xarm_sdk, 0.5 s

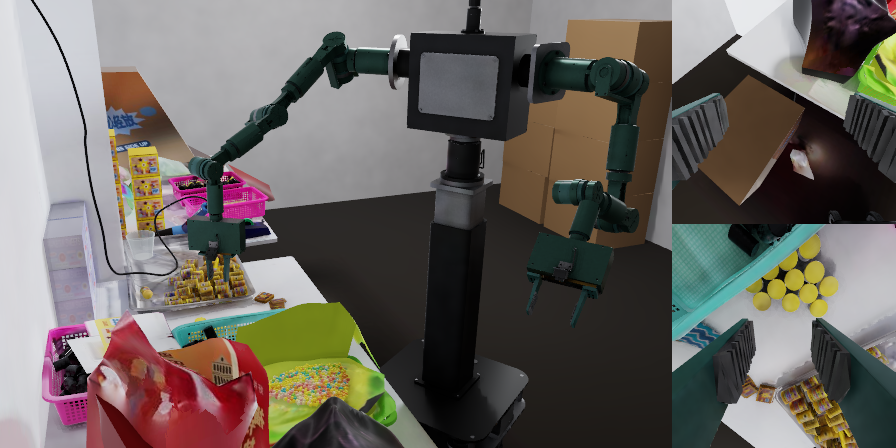R 645 -403 188, 5 2 -100, 41 -91 0, 39. L 550 479 313, 73 1 -68, 2 -100 0, 80. Base. Camera 1697 789 909, -75 -56 -34, -60 80 0
right.set_servo_cartesian([645.4, -403.1, 187.8, 179.8, -3.1, 24.5])
right.set_gripper_position(417)
left.set_servo_cartesian([550.5, 479.0, 312.6, 179.9, -47.2, 1.1])
left.set_gripper_position(850)
base.move(0.0, 0.0, 0.0)

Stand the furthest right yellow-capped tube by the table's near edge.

right.set_servo_cartesian([649.8, -400.6, 180.4, 180.3, -1.0, 25.8])
right.set_gripper_position(413)
left.set_servo_cartesian([551.3, 478.7, 312.5, 180.0, -47.1, 0.9])
base.move(-0.2, 0.0, 0.0)
